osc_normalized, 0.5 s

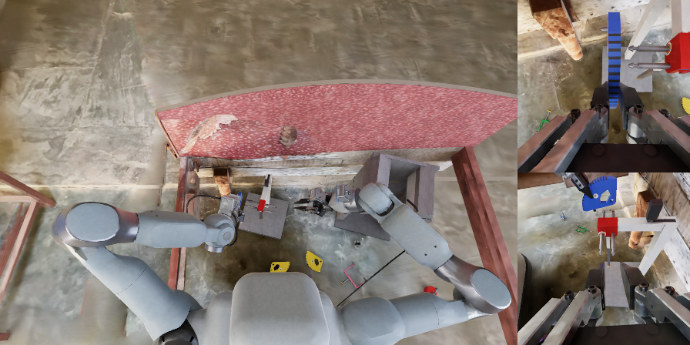R 395 -117 466, 14 75 -65, 98 -18 0, 18. L 398 108 416, 47 -12 -87, -23 -97 1, 10. Camera 53 30 1549, 40 -1 -91, -1 -100 0

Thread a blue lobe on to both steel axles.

[0.000, 0.000, 0.000, 0.000, 0.000, 0.000, 0.62, 0.001, -0.054, -0.070, 0.003, -0.006, -0.017, 1.00]
